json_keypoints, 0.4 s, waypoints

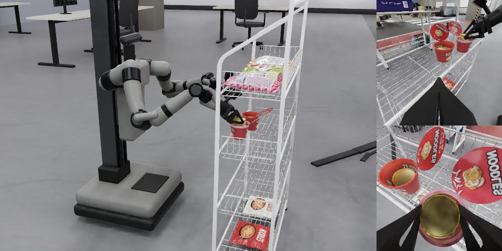R 647 -127 -177, 68 43 -59, 53 -85 -1, 62. L 548 178 -164, 67 -72 -21, -73 -68 -1, 0. Base. Camera 1017 -1836 427, -32 88 -34, 94 34 0
{"right": {"points": [565.0, -178.3, -105.4, 625.0, -92.0, -176.2, 668.1, -161.5, -177.2]}, "left": {"points": [468.2, 264.3, -138.8, 540.8, 171.7, -164.4, 555.5, 185.3, -164.3]}, "base": [0.0, 0.0, 0.000]}

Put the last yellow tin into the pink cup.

{"right": {"points": [572.3, -175.4, -104.3, 639.0, -109.8, -182.1, 660.0, -144.1, -182.6]}}
